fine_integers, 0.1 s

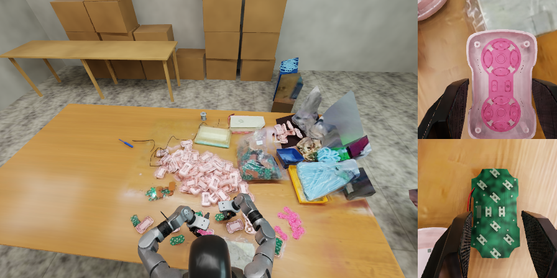R 317 -72 33, -9 57 -82, 99 13 -1, 39. L 231 28 61, -28 -52 -81, -88 47 1, 48. Camera -63 -5 1036, 69 -2 -72, -6 -100 -3
31680,-7200,3313,-17314,-19623,-5373,3851,23071,2814,6094,13270,-21974,4212,4760

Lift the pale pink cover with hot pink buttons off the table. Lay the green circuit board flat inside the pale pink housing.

31313,-7873,4820,-16933,-19778,-5525,0,23411,2791,7462,13309,-20438,5343,444
